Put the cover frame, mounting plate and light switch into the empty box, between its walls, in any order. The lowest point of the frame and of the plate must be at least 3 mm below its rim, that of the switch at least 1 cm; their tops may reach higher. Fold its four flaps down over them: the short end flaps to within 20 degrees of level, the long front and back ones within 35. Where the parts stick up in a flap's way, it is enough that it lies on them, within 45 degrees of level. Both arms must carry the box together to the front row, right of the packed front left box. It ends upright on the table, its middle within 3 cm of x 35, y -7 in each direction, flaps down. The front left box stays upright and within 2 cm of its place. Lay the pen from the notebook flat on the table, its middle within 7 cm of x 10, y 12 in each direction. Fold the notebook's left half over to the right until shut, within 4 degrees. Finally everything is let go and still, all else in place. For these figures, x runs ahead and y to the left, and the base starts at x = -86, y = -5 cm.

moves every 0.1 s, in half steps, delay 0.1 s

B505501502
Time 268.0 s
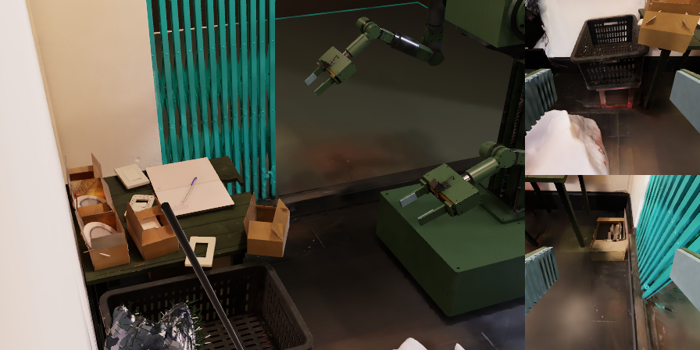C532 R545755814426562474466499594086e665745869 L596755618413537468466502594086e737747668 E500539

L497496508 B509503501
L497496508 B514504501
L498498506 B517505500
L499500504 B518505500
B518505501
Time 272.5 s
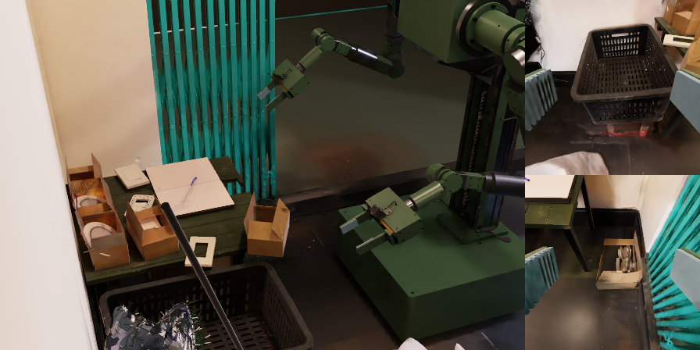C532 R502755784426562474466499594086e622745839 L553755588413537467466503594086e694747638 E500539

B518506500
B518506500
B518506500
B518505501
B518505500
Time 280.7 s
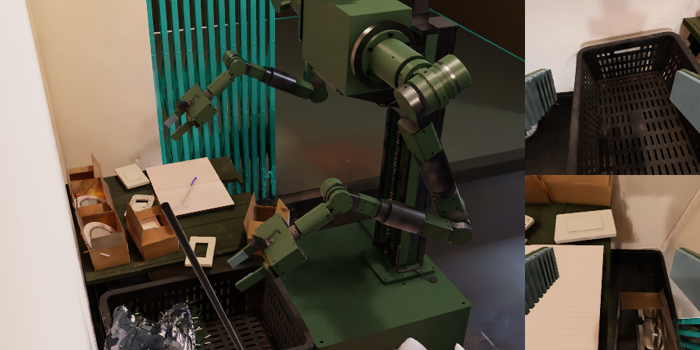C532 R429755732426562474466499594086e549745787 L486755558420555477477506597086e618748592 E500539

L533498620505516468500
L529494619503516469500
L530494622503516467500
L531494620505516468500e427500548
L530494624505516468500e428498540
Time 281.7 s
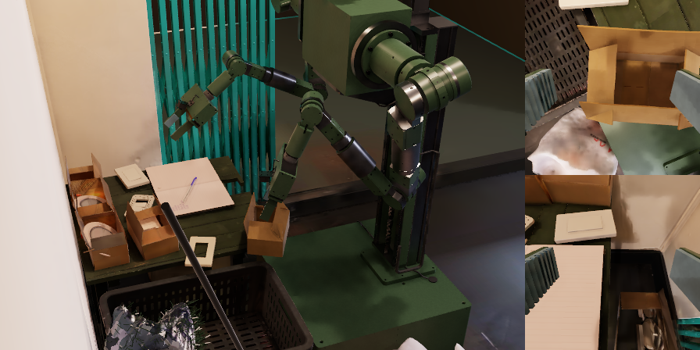C532 R428755732426562474466499594086e549745787 L504753623465594502511502599086e588744624 E500539

L509496535501506492500
L501498509
hold
hold
hold
L496512501500500489460
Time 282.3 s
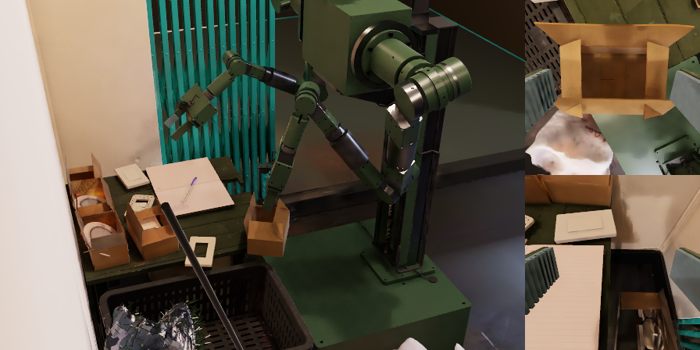C532 R428755732426562474466499594086e549745787 L505753630470595503514501599086e583742628 E500539

L490526503497500478460
L486528503496502475475
L486530503496502475495e443496492
L489534502498500482500e461504477
L489540500498502487500
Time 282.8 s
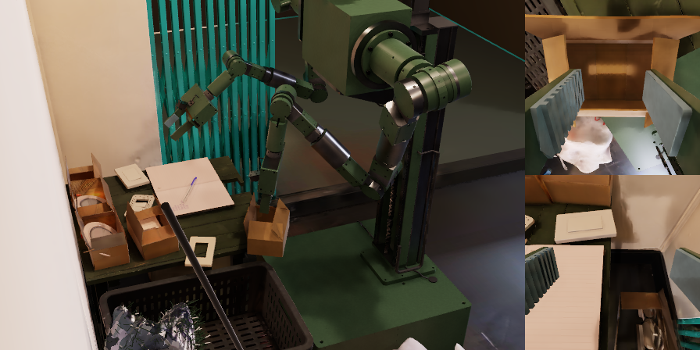C532 R428755732426562474466499594086e548745787 L503759631489599501516501599045e574741629 E500539

L496546501498500493500
L497546501
L503522499500500500540e499518461
L503496499501500498540e484514462
L499494496498502499525
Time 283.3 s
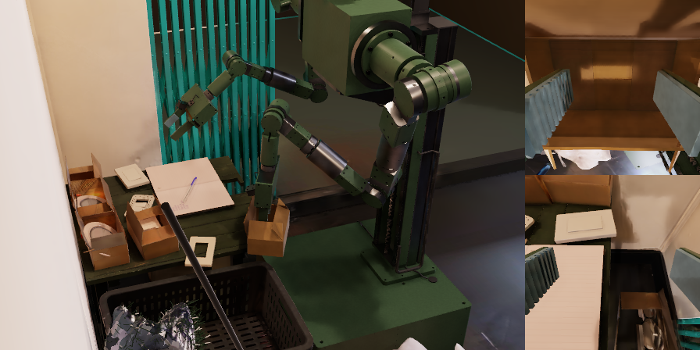C532 R428755732426562474466499594086e548745787 L502769630494600500515501599071e574743624 E500539

L498498499500500500505
hold
hold
L500496500
L502492501
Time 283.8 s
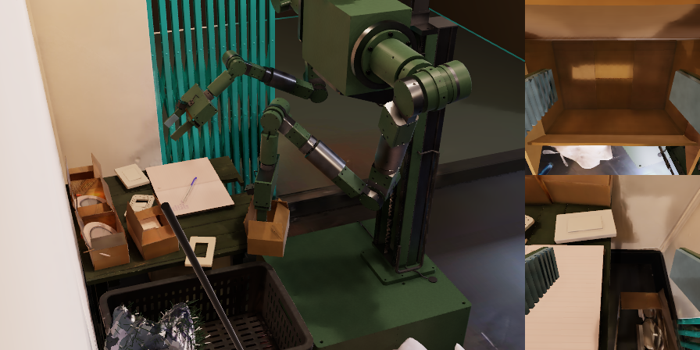C532 R428755732426562474466499594086e548745787 L502768630494600500516501599085e573744622 E500539

L497494508502500511500
L491498514503500522500e532520465
L489508517504500531500e552526451
L487516519506502536500
L496540511503502520500
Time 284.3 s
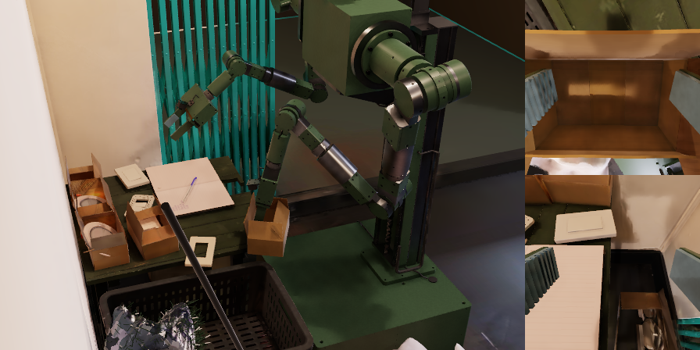C532 R428755732426562474466499594086e548745787 L499767634475597503515501599085e580747616 E500539

L501562503
L496554505
L493538508
L484518520
L475504529
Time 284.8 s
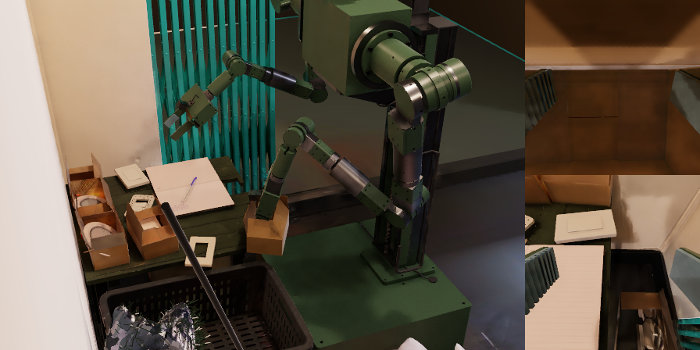C532 R428755732426562474466499594086e548745787 L497778637469595505517501599085e589749610 E500539

L471500528
L500500500
L500500500500500500500 B500500500
L504498500
hold
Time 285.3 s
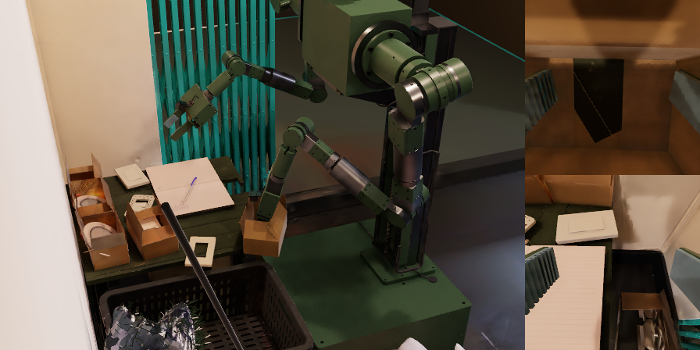C532 R428755731426562474466499594086e548745787 L498778636470595503516502599085e589749610 E500539

hold
hold
L491500507
L483500517
L482500521
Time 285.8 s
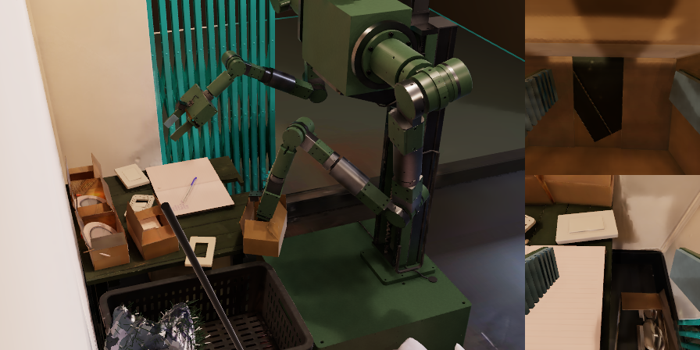C532 R428755731426562474466499594086e548745787 L498778637471596503517502599085e588749611 E500539

L480500520
L479500522
L479500522
L494484504
L509468488
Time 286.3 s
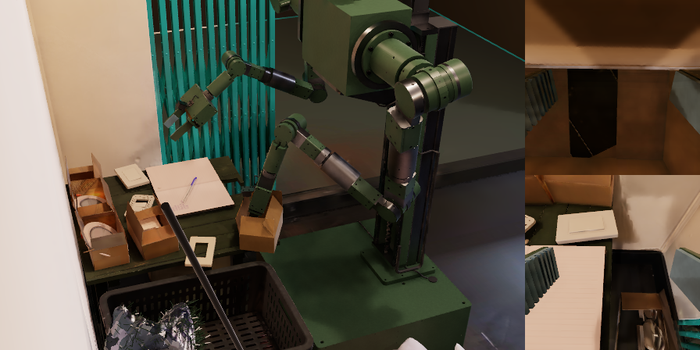C532 R428755731426562474466499594086e548745787 L493778642470595503517502599085e582747615 E500539

L515458488500500489500
L517450489497502480500
L511452493498502478500e430482517
L510460495499502478500e432482511
L503478497500502489500
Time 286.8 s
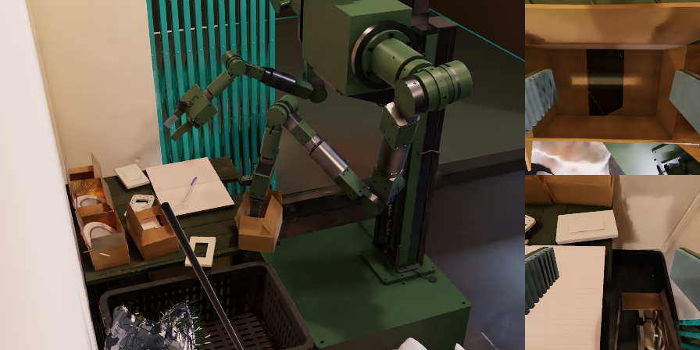C532 R428755731426562474466499594086e548745787 L497766639484599501518501598085e573745619 E500539

L498494499
hold
hold
L516502527496500492500
L529504553495502483500
L519508513500502489500
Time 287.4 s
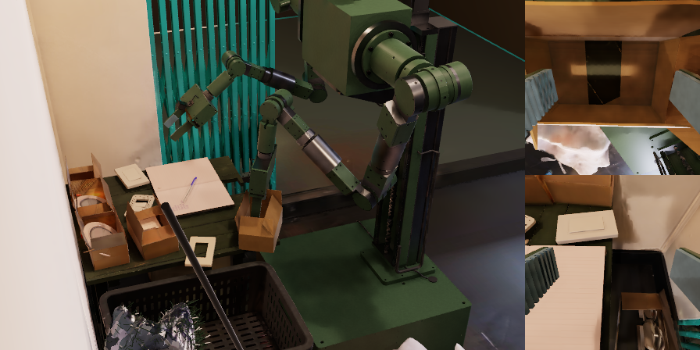C532 R428755731426562474466499594086e548745787 L499765642491600500518502598085e569743621 E500539

L502512465
L510508457e504518459
L521498465e507516462
L533494474
L543492482
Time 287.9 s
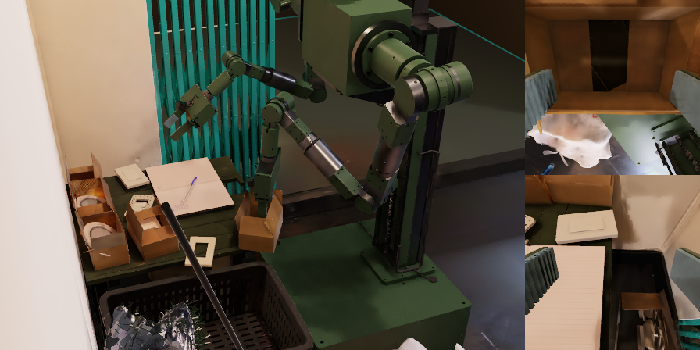C532 R428755731426562474466499594086e548745787 L504766636494600501519501598085e570745618 E500539

L548496486
L549500488
L502502494
L453504500
L441502493
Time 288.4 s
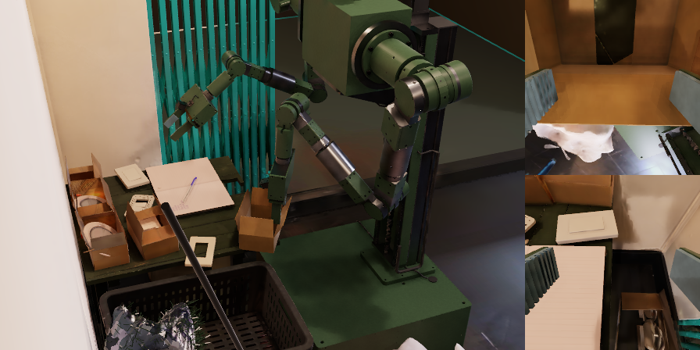C532 R428755731426562474466499594086e548745787 L510765633495600500519501598085e575746615 E500539

L444500484
L458496470
L473494458
L478498490
L476500525
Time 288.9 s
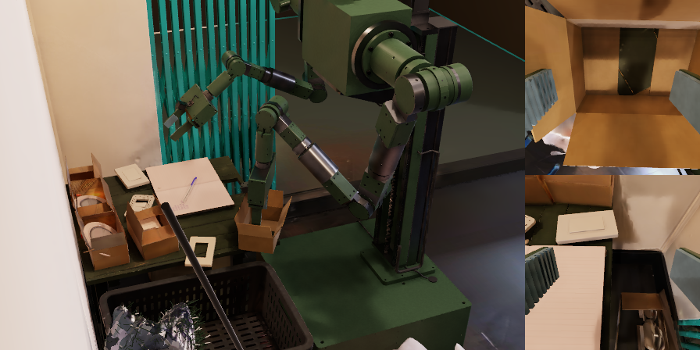C532 R428755731426562474466499594086e548745787 L499765627495600500519501598085e565745613 E500539

L471500538e471490502
L467498539e465490496
L464498527
L465498519
L504474512501500513500
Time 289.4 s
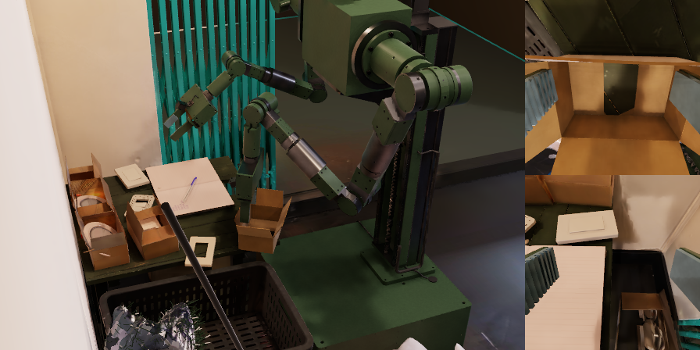C532 R428755731426562474466499594086e548745787 L491765635495600500519501598085e559743614 E500539

L544448508504500525500e537522475
L546442502506500530500e542524466
L534442495507500534500
L518468496504500518500
L506496500
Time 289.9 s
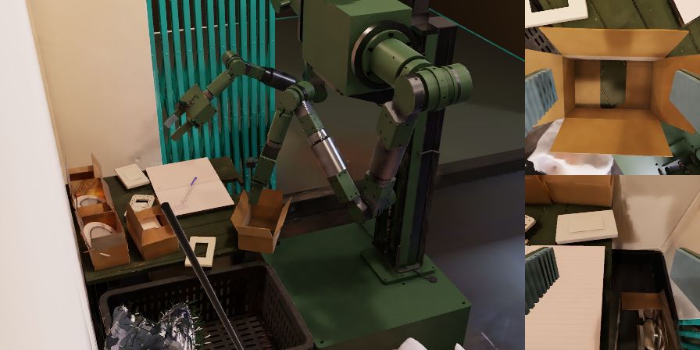C532 R428755731426562474466499594086e548745787 L497752636471596504519501598085e564746609 E500539

hold
hold
L480502480501496498461
L457504461500492496461
L433506439500488494477
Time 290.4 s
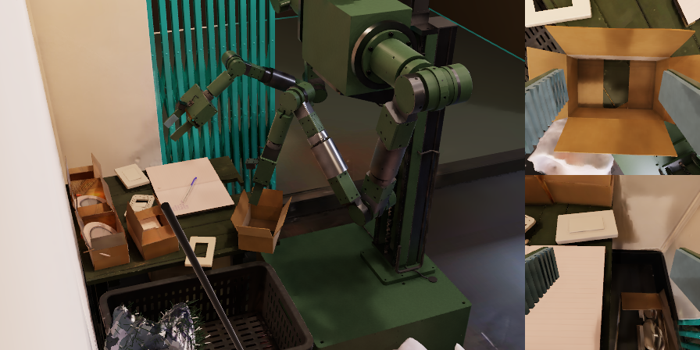C532 R428755731426562474466499594086e548745787 L495752633472596504517501599059e563746608 E500539

L418506423499486491500
L411510416499484491500
L409514417499482491500
L419536425500488494500e449488435
L428558435e473498418
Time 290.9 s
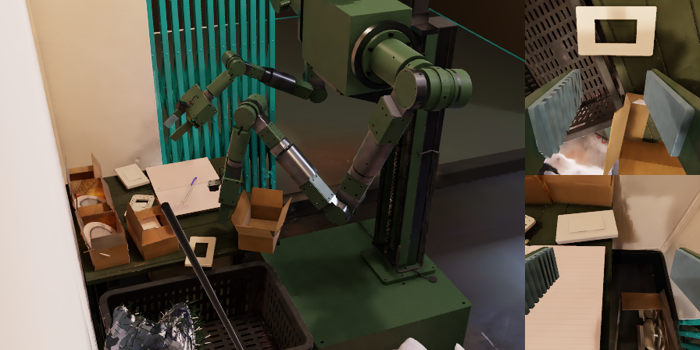C532 R428755731426562474466499594086e548745787 L473756613479598500504501600046e549741602 E500539

L450554450
L467546467
L483522483
L497504497e497500484
Le497500486
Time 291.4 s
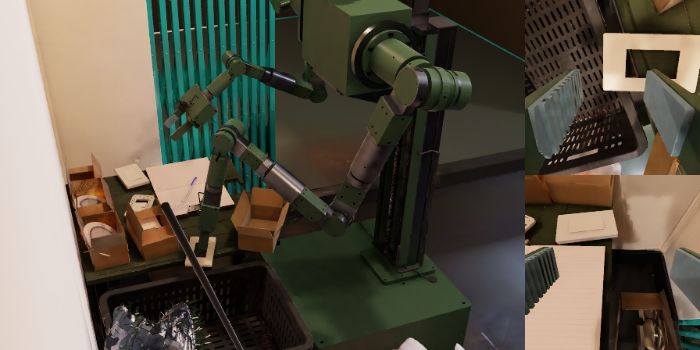C532 R428755731426562474466499594086e548745787 L463767604480598500502500600046e546741590 E500539

hold
hold
hold
R493502491511492498500 L488520504500502500500
R487502483522484493500 L474542507498506499500
R479498471533476491500 L481550506
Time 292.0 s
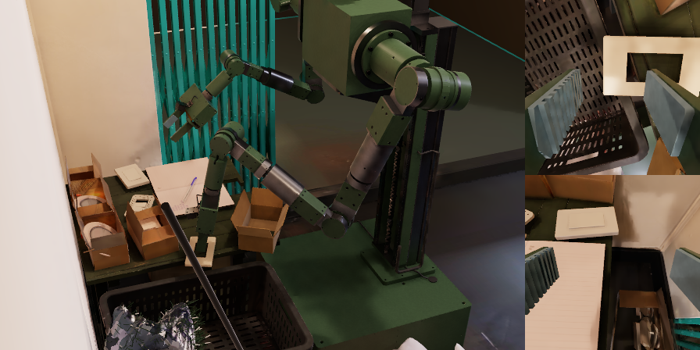C532 R428756731429565475462495592086e542746786 L461770604480598500503500600046e545741588 E500539

R471498462542470490500 L490548503e511506476
R468496461543468488500 L498540499e511506474
R467496462543468488500 L501532496
R467494462539464487500 L500528500
R467494462531460484500 L500526500
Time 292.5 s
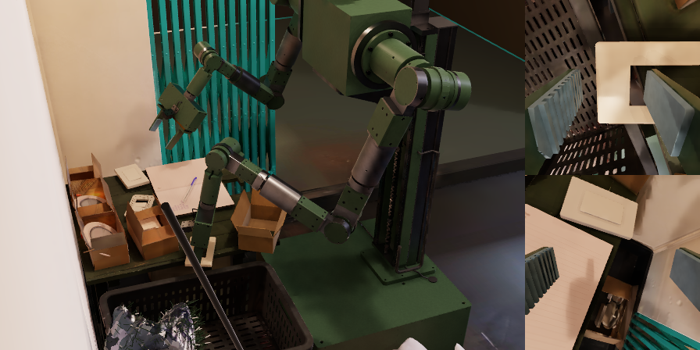C532 R421756721444581484435469569086e508747780 L459780604480598500505501600046e547742585 E500539

R468496465526456482500 L500516500500500500466
R470496466522454480500 L500506500500500500466
R470496470521454478500 L500502500500500500482e499500485
R470498472521452478500 L500500500500500500489e500500483
R470500472516452480500 L501500498500500500489
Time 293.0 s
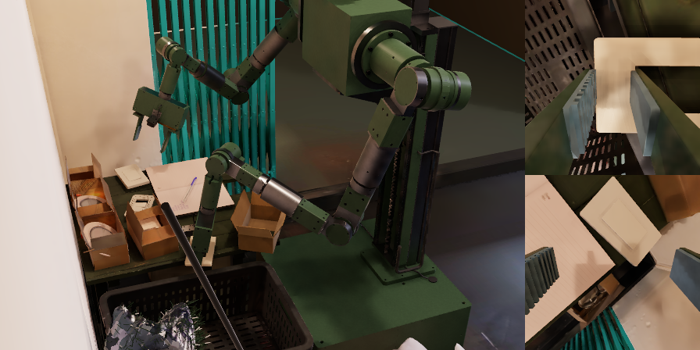C532 R414757712468594486408472526086e480739772 L459783604480598500505501600024e548742583 E500539

R470502472509452482500 L500500500500500500489
R471506475500448483500
R470506476494448481500
R471508479494450481500
R473510480494450483500
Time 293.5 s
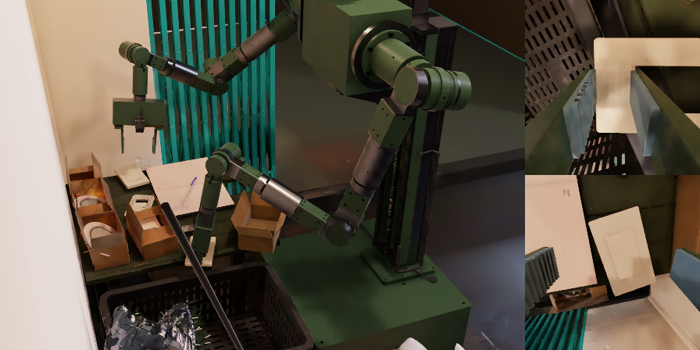C532 R407759705494598480403489476086e464729768 L459783604480598500505501600024e547742582 E500539

R478506484495462485500
R483504488495472490500
R492502493498486495500 Le500500489
Le500500489
hold
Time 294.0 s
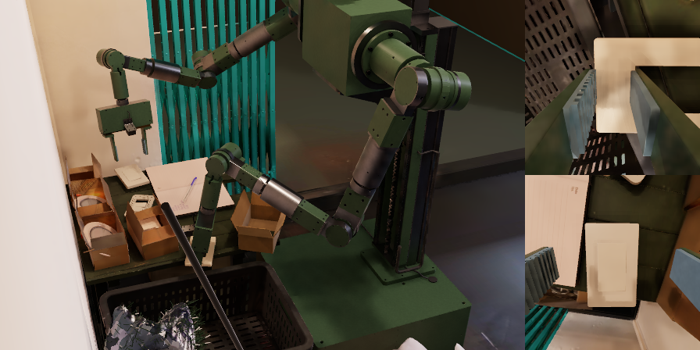C532 R403761703510597477413497451086e457722765 L459783604480598500505501600024e547742582 E500539

hold
hold
R505516491511500506500 L501474498
R511534481524500511500 L500448500
R513546475530500511500 L499432502
R513550475532500512500 L501426503501502503490
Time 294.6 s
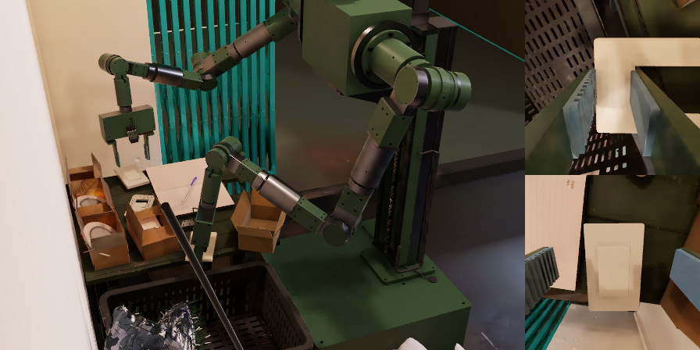C532 R404766700505599489413499452086e457723762 L459777604481598499505502600024e545741581 E500539

R509548482518498509500 L506412506502508507490
R505548493 L514400509500512511490
R502540501 L535424521501512509490
R502530501 L552450532502510507490e508506495
R500526500 L580480544501508503490e530518500
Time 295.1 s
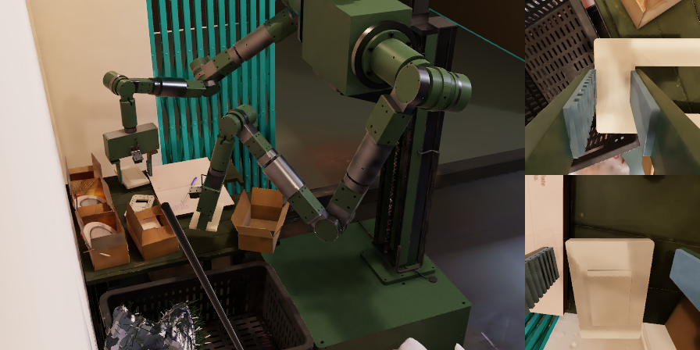C532 R405777696500600499413499451086e459725756 L465754607474596502512501599024e542739582 E500539

R500524500 L603502555498508499490
R500512500501500498472 L612508560499508497490
R502504501501500498472 L610510560501508498490
R500500500500500500487 L588510550501506498490
R500500500500500500487 L564508534501504498490
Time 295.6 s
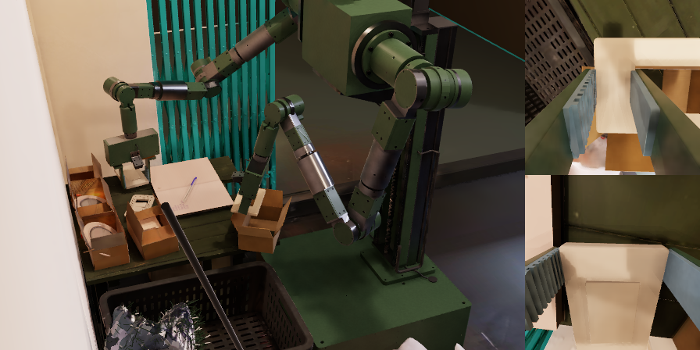C532 R405781697500600500413500451072e460726756 L491754623474597504520501598024e554745587 E500539

R500500500500500500487 L532504518e528508527
L507502505e514504520
hold
hold
hold
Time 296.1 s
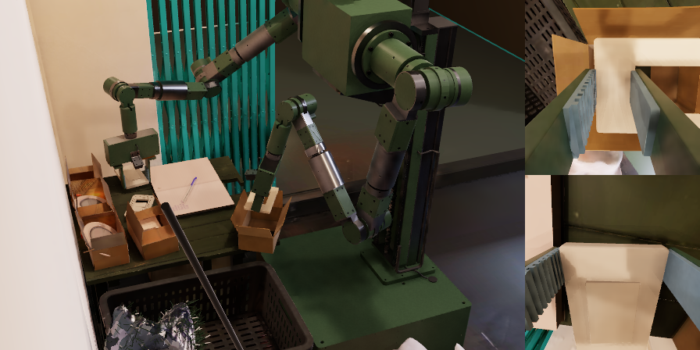C532 R405781697500600500413500451072e460726756 L497755626475597504522501598024e560747591 E500539

L501526498500500496490
L501554498498498493490
R500476500 L501566498498498493490
R500452500 L501570498498500493490e550512510
R504440501497502501490 L500566500e553512519
R509436503 L502560505
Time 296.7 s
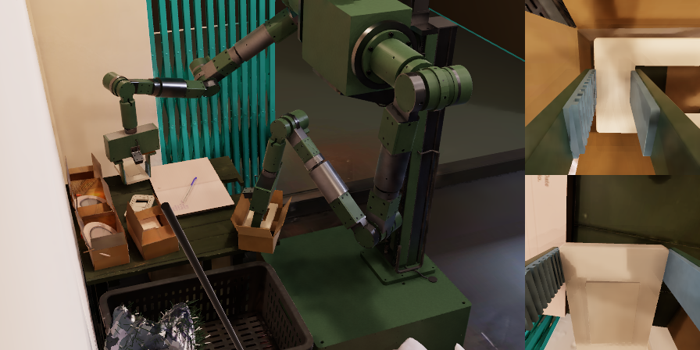C532 R406775697501600500413501451072e459725756 L497770625480598503521502598024e567750590 E500539

R528422510496510499490 L500546504
R544406514495516496490 L499540502e532504516
R556416504494518498490 L497534501e531504524
R565430490494520498490 L500528504
R578456463492518497490e510508484 L501514503500500500514
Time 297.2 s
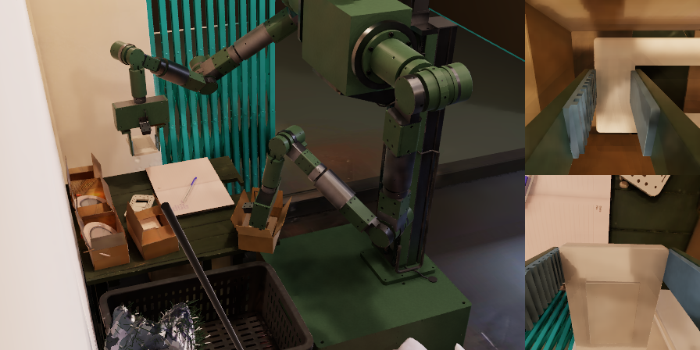C532 R416752698501600495407500463072e458724756 L497781626480598503521501598024e576751593 E500539

R589476439492520499490e518514475 L500504500500500500508
R593490428494518500490 L500486500e506498525
R593498421492518499490 L500470500e500496534
R594502419492518499490 L500450500
R594502419492518499490e533518452 L501434498
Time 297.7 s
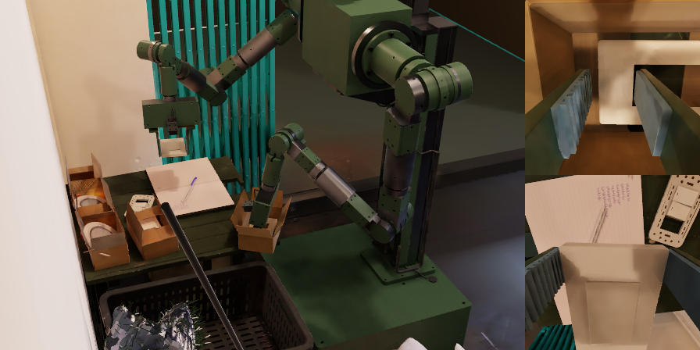C532 R440747681501599488402499482072e465729745 L497778626481598503521501598032e576751597 E500539

R594502419492518499490e529512457 L500420496508500503500
R593502421494516500490 L500412494513500505500
R592500419494518500490 L498428478511500504500
R596500418492518499490 L492450463510500502500
R596498418492518499490e546506444 L484474432510500502468
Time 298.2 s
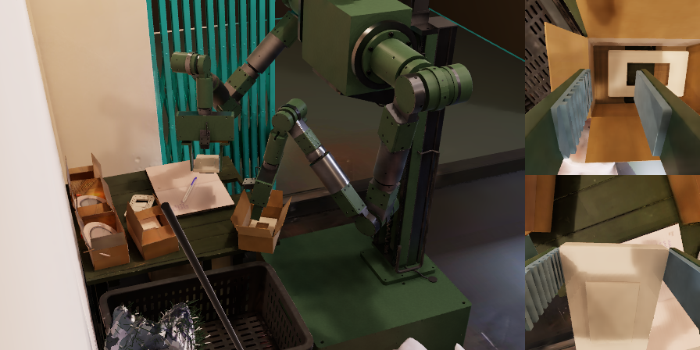C532 R465748659498598482400499501072e477734730 L497759623479597510521494598032e568748600 E500539

R596500420492518499490e543502448 L479488407510500502468
R592500423492516499490 L481494418506498500485
R590500422492516499490 L485496437504498500500e484500434
R572500437496514500490 L493498468e492500442
R555500454496510499490e520492469 L497500490
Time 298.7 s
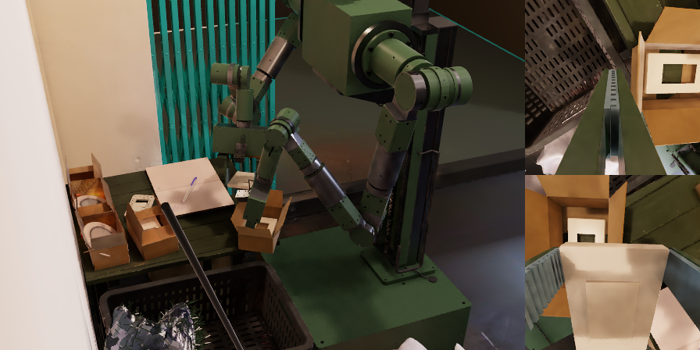C532 R487748640495597476402500517072e491735717 L493756606479596518521487597000e563748590 E500539

R530500477e500494487
R506500496
hold
hold
R506510483489500502490
R512522466476500506490
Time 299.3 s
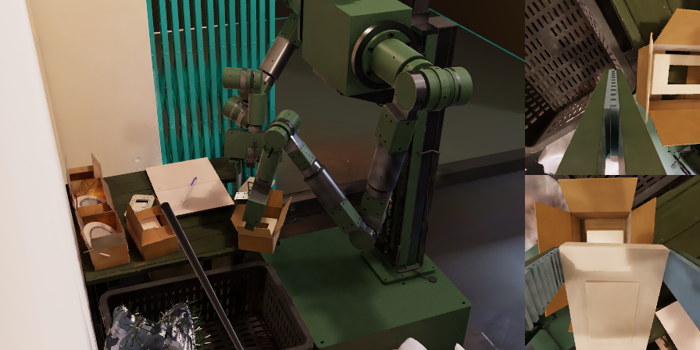C532 R495748633494596472402501522072e495735714 L493756603479596517520487597000e563748587 E500539

R514540467476500506490
R514552469479500505490
R509560482489500502490e511524545
R506562496e505516534
R501554503
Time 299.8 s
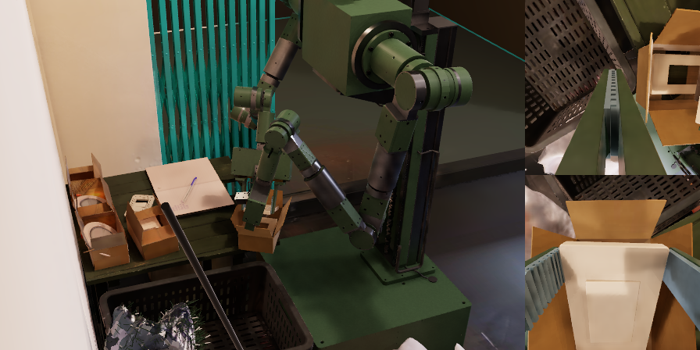C532 R498760626491589456402500521072e500742725 L493756603479596517520487597000e563748587 E500539

R502544505
R502534507
R500526506
R499512502500500500514
R500502500500500500507
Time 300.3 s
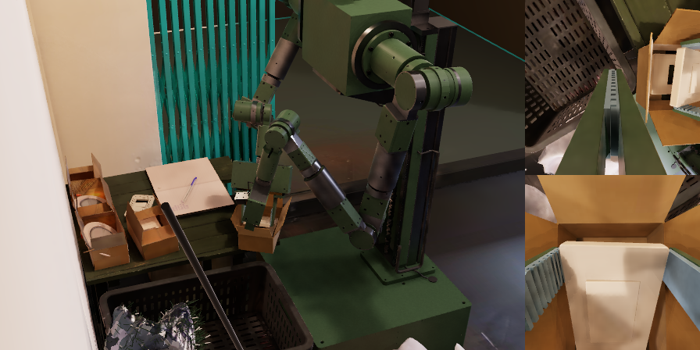C532 R498769627491590456402500522074e501745731 L493756603479596517520487597000e563748587 E500539

hold
hold
hold
hold
R502474507503500499500
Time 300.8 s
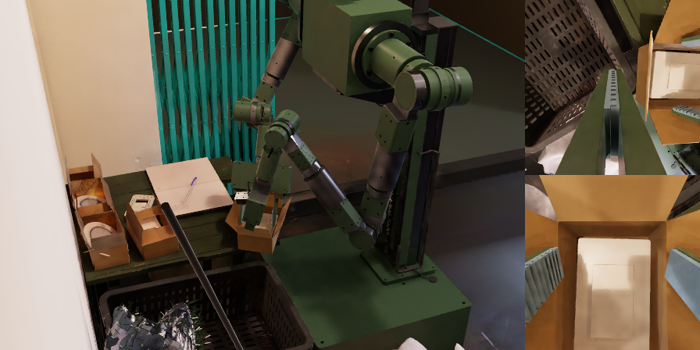C532 R498770627491590456402500522078e501744730 L493756603479596517520487597000e563748587 E500539

R503448516
R499430521504500500500
R494420528506500500500
R467440532506500502508
R441466538507498505508
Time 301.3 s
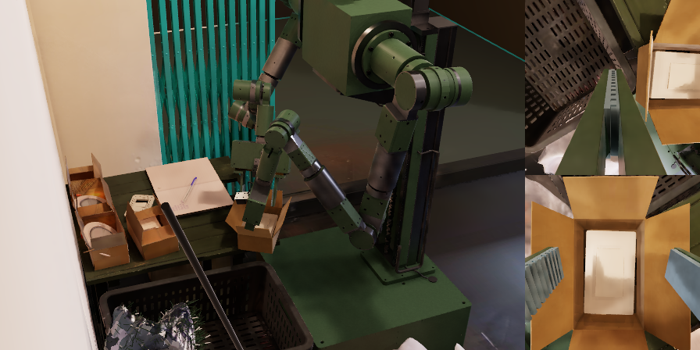C532 R497755633491592461402500521081e496741725 L493756603479596517520487597000e563748587 E500539

R416480548509496505500
R398486556511496506500
R389488557512498509500
R387490557510498508500
R386496554510498508500
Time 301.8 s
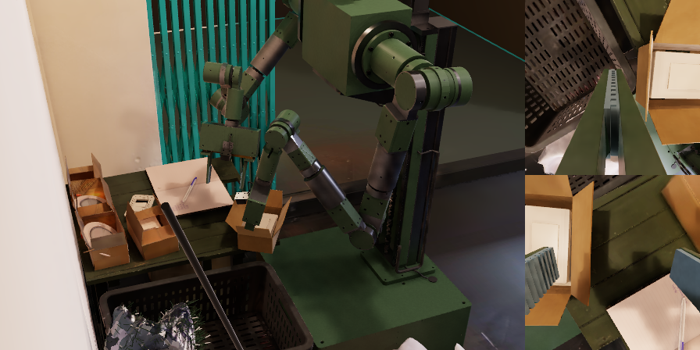C532 R473750646487594468402492517086e481736731 L493756603479596517520487597000e563748587 E500539

R384500553512498509500
R385506547506496502500
R382512542497496497500
R384522536496496494500
R385530530494496493500
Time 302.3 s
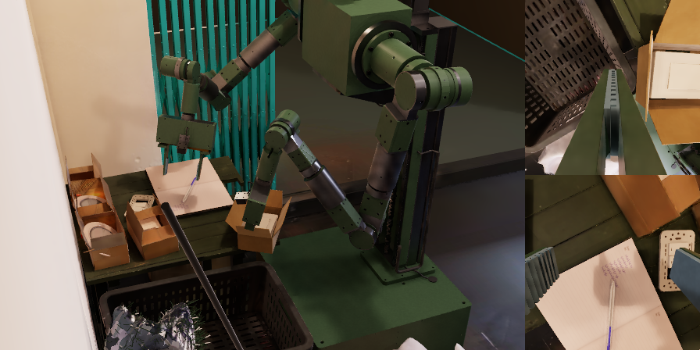C532 R442752658487595472401490512086e467731744 L493756603479596517520487597000e563748587 E500539

R388532525494496493500
R391534524495496492500
R415526518496496494500
R440518512497498497500
R472510507
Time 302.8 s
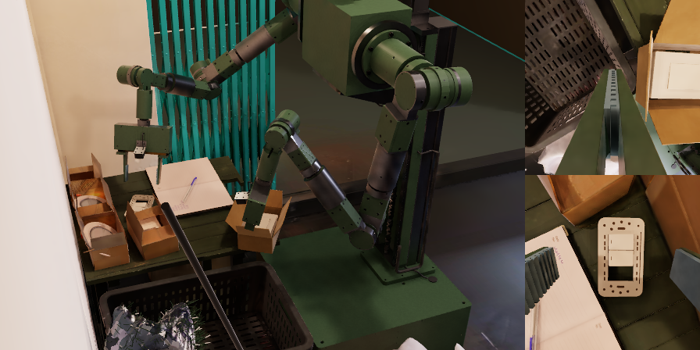C532 R415760665494594467400496509086e460726752 L493756603479596517520487597000e563748587 E500539

R492502504
hold
hold
R499522497503502497500
R499546497508502495500
R499554497508502495500
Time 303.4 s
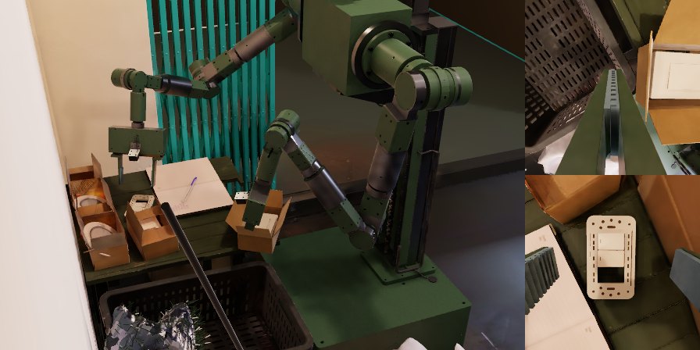C532 R412763665495595468400498509086e459725752 L493756603479596517520487597000e563748587 E500539

R499556497508502495500
R498548499
R501540498
R502534501
R502526501
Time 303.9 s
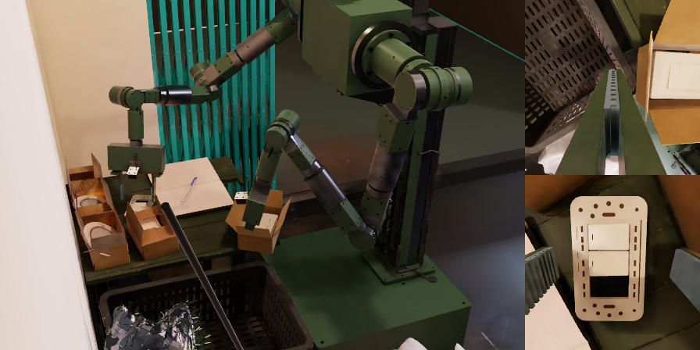C532 R412776664497596472401500510086e461727749 L493756603479596517520487597000e563748587 E500539

R500524500
R500524500
R500514500500500500466
R500504500500500500466
R500500500500500500482
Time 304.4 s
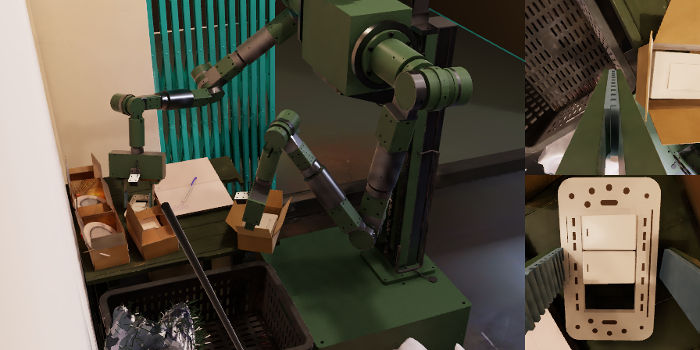C532 R412781664497596472401500510067e462728749 L493756603479596517520487597000e563748587 E500539

R502500501500500500489
R500500500500500500489
R500500500500500500489
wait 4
R500476500
R500452500
R505442504
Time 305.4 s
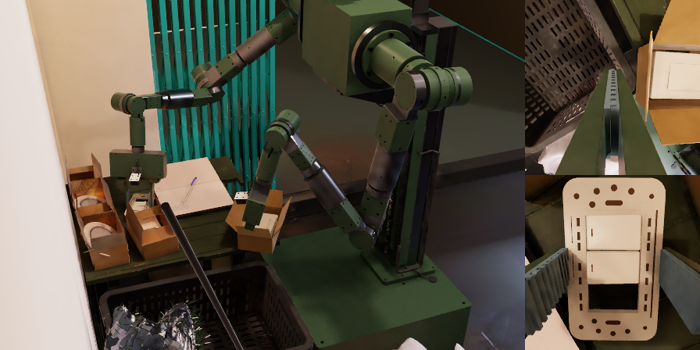C532 R413779665498596473400501510063e462728750 L493756603479596517520487597000e563748587 E500539

R510434508497500501490
R530422517494502500490
R545410527494504500490
R562426517493504502490
R577444501495502502490
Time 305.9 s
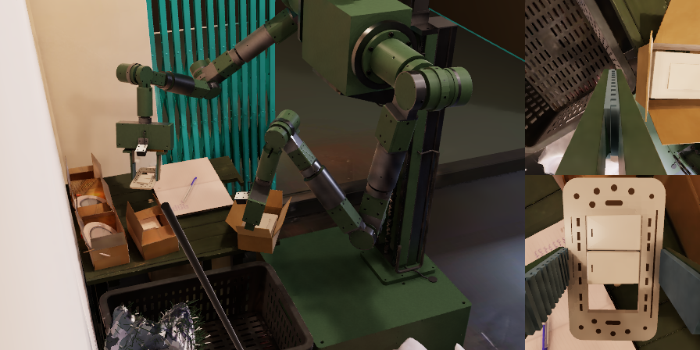C532 R420757668496595469401500512063e461727753 L493756603479596517520487597000e563748587 E500539

R595470480497504501490
R611486460
R615498453498502499490
R612500450498504499490e554532452
R613502448498504499490
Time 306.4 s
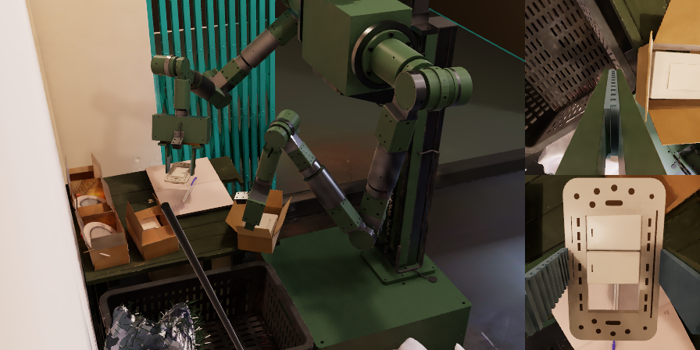C532 R447751660495594467401500516063e469733747 L493756603479596517520487597000e562748587 E500539

R616502447497504501490
R615502449
R616502447498502499490
R612502450498504499490
R612502450498504499490
